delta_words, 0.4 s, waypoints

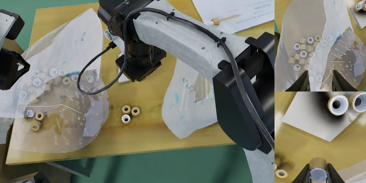R -20 634 306, 0 100 0, 77 0 64, 21. L -270 491 265, 19 87 45, 93 -1 -38, 29. Camera 700, -5 92 38, 100 5 0

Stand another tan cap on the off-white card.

R right 8 up 4 away 27 tipnear 1 ccw 2 close 10 L down 1 tipaway 0 close 1
